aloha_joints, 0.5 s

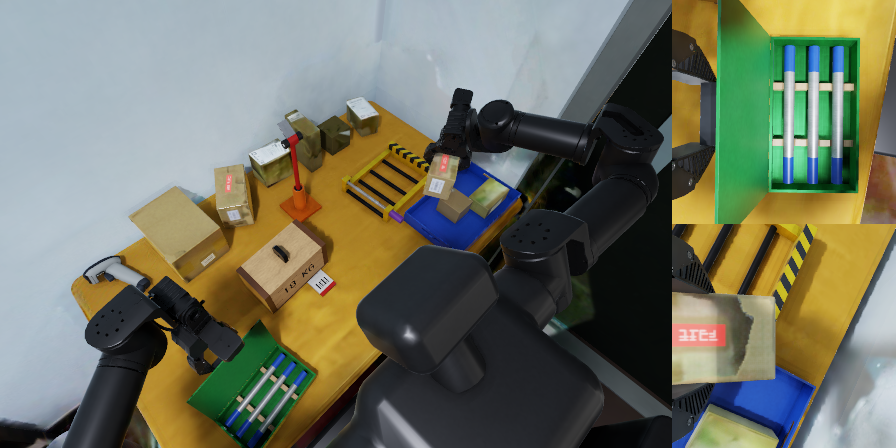R joints -59 -100 69 -106 -155 12 -67, 373 -594 167, 17 -30 -94, -88 -48 0, 76. L joints -77 58 -81 -104 -7 -32 -91, 372 223 132, -7 -2 -100, -19 98 -1, 56. Camera 21 188 1002, 41 -38 -83, -68 -73 0
[-1.336, 1.018, -1.412, -1.812, -0.117, -0.567, -1.595, 0.52, -1.030, -1.740, 1.197, -1.854, -2.698, 0.206, -1.177, 0.70]

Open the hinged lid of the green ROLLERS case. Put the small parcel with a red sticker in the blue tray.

[-1.409, 1.022, -1.499, -1.814, -0.106, -0.561, -1.557, 0.46, -1.016, -1.734, 1.230, -1.686, -2.781, 0.044, -1.211, 0.35]
